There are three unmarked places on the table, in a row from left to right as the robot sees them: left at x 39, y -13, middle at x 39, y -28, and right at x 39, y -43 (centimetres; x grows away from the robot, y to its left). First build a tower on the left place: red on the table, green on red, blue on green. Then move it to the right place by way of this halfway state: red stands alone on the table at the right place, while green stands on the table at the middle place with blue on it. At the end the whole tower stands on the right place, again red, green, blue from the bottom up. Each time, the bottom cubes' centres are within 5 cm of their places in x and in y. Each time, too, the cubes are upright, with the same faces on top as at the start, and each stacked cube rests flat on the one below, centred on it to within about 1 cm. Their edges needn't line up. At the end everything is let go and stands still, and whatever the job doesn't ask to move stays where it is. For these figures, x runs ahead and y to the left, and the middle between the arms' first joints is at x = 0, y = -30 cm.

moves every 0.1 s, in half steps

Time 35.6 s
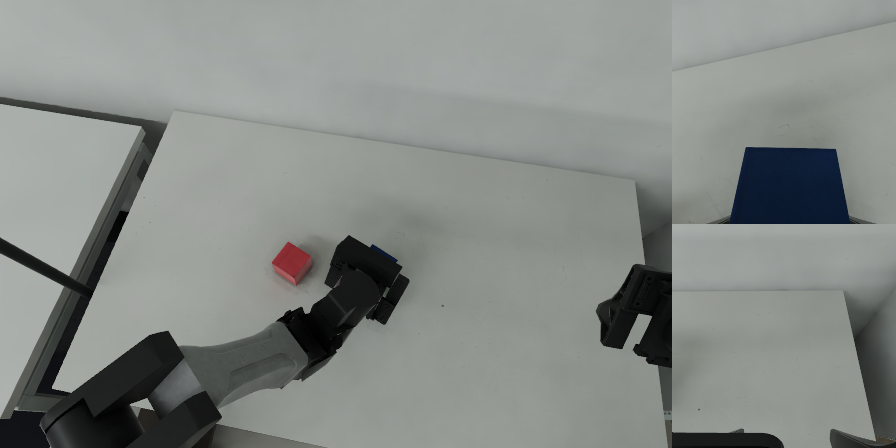C564 R590634284514568572598500481073 L517685313546549574585501447074

hold
hold
L489488478
L481476457
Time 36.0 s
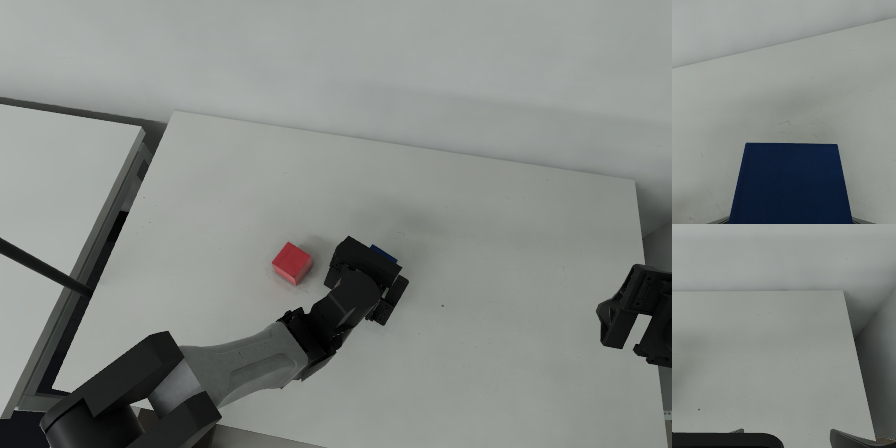C564 R590634284514568572598500481073 L515686311545550574585502447074

L453452420
L435428393500500498500
L410416410498500498500
L393420438496498501500
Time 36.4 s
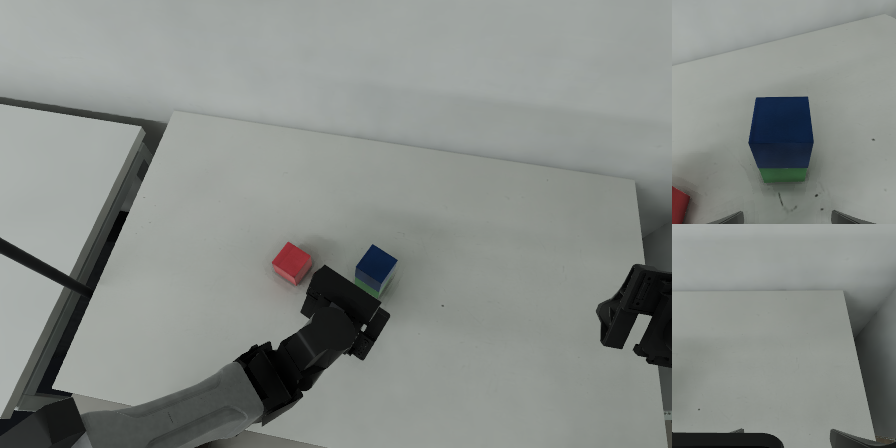C564 R590634284514568572598500481073 L506675296547550572583501444074

L369450488489498506500
L349482519482498514500
L352506536479502517500
L370514531479510517500
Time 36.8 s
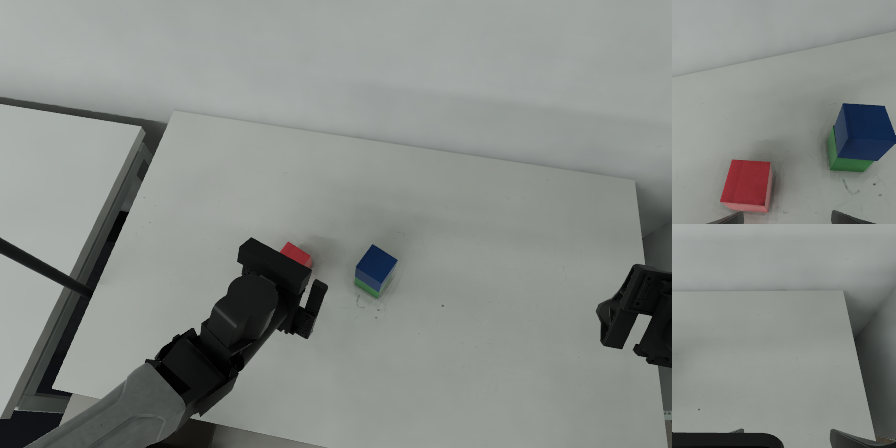C564 R590634284514568572598500481073 L482667304539555574588501453074

L411514512482518512500
L442502506489520506500
L482488500498520500500
L506476499504518497500
